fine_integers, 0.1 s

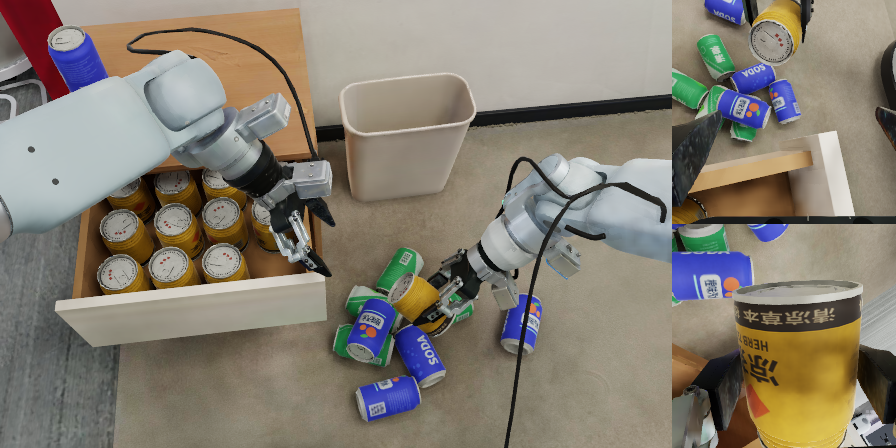R 425 -194 309, -10 64 -76, -84 35 41, 65. L 477 -62 453, -33 -52 -79, -94 21 25, 95. Camera 86 1 1193, 50 -9 -86, -17 -98 0
42455,-19370,30937,-13641,23687,9501,6487,47663,-6177,45250,16388,-18882,2484,9500

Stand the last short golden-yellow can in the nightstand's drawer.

43094,-17620,33921,-14417,22278,10200,2349,47187,-7559,44892,16681,-17693,2632,9544
